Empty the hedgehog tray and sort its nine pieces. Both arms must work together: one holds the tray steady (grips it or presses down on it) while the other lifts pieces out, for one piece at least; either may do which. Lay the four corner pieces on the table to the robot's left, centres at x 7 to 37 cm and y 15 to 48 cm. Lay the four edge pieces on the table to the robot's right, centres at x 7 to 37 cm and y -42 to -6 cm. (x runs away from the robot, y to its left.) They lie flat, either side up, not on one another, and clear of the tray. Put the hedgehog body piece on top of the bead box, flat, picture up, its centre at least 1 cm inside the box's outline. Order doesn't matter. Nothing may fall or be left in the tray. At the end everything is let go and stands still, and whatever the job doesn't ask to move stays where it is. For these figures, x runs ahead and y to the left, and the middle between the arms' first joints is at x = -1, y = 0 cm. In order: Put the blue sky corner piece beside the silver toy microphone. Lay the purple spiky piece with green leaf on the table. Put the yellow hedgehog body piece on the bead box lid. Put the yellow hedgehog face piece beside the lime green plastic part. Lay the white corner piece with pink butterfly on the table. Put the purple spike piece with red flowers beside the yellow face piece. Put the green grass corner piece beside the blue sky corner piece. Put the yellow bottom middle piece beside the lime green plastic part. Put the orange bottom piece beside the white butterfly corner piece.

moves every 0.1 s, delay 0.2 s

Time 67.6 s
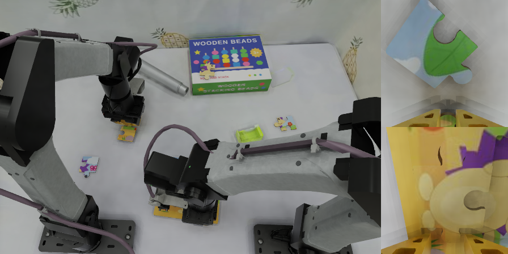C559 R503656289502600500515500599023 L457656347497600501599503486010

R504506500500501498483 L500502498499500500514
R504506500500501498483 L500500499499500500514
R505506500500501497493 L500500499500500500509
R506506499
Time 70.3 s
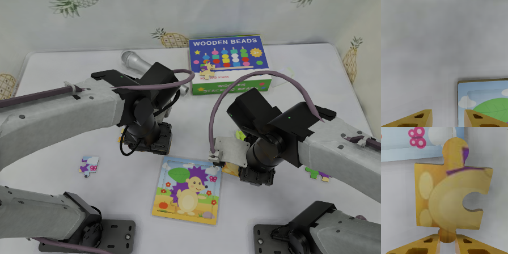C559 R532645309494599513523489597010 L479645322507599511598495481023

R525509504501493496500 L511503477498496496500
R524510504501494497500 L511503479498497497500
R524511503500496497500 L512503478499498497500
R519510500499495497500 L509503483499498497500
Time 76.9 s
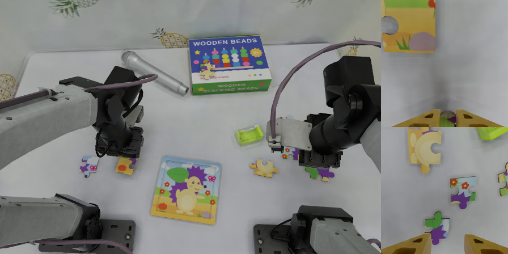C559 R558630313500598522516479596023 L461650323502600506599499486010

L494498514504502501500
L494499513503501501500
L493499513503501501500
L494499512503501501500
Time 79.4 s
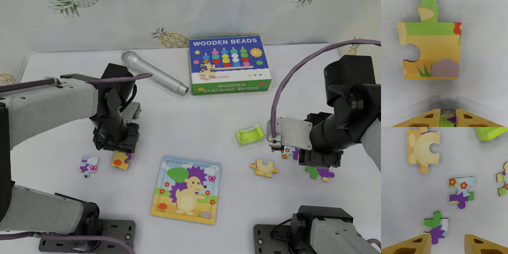C559 R558629313500598522516478596023 L457654327499600504599501484010

L499507495496500501500
L499506496496500501500
L500505497
L500505497
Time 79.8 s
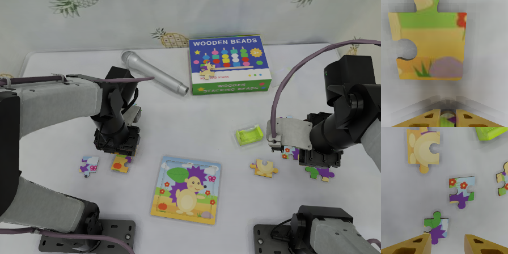C559 R558629313500598522516478596023 L456656326498600500599502484010

L500504496497500500514
L500504496498500500514
L500503497498500500508
L500503497
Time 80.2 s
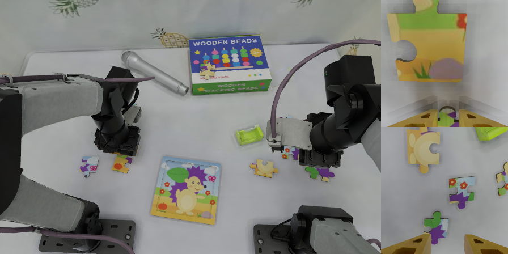C559 R558629313500598522516478596023 L457657326498600500599502484019

L500502497
L500501498
L501496500502500499500
L501491501504500499500
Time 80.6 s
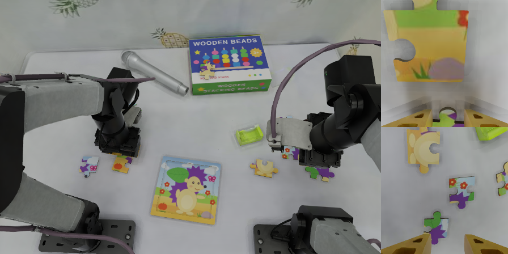C559 R558629313500598522516478596023 L456657325497600498599502484023

L502484504508500498500
L503478507511500497500
L502477507511500497500
L502479505510500497500
L500475502507500498500
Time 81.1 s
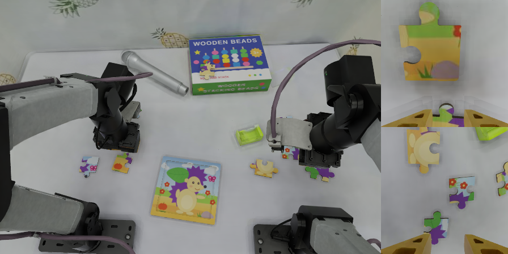C559 R558629313500598522516478596023 L457653328500600508599501484023

L498471499503500499500
L496466499
L494464502504500499500
L491465500504500499500
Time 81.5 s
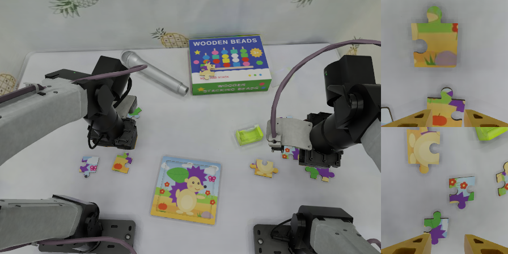C559 R558629313500598522516478596023 L457647327501599511599501485023

L488467498504501499500
L487470497503501499500
L488472496503502499500
L493481498503502499500
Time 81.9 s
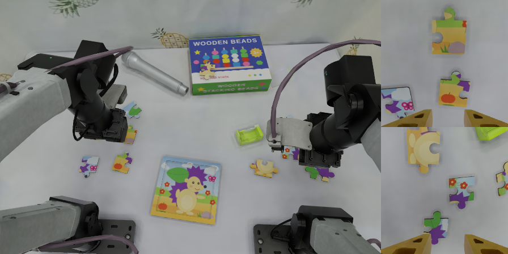C559 R558629313500598522516478596023 L453635327501599513599501486023

L498489500503503498500
L501494500502502498500
L502495499
L503495499
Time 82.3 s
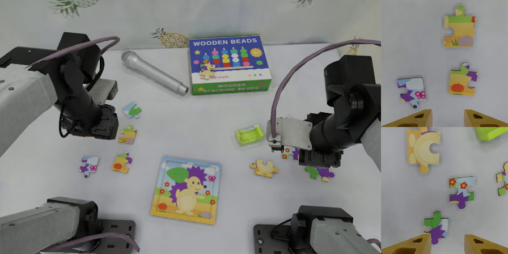C559 R558629313500598522516478596023 L450631326500599514599502486023

L503495499
L502496499
L501497500
hold
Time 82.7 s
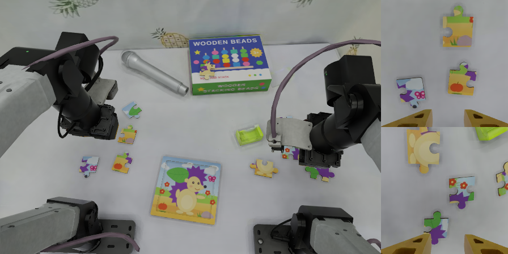C559 R558629313500598522516478596023 L450630326501599515599501485023

hold
hold
hold
hold
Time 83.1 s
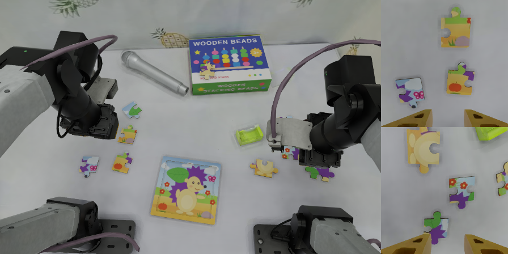C559 R558629313500598522516478596023 L450630326502599515599500484023

hold
hold
hold
hold
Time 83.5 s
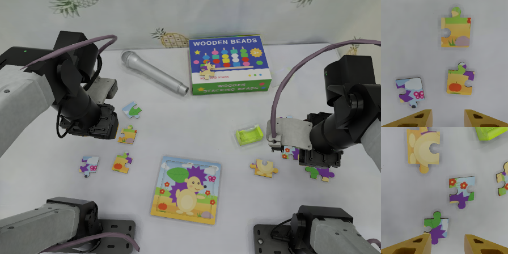C559 R558629313500598522516478596023 L450630326502599515599500485023

hold
hold
hold
hold
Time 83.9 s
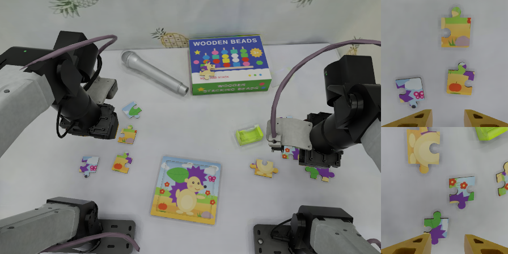C559 R558629313500598522516478596023 L450630326502599515599500485023

hold
hold
hold
hold
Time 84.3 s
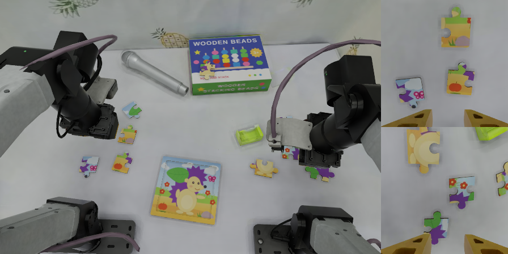C559 R558629313500598522516478596023 L450630326502599515599500485023

done
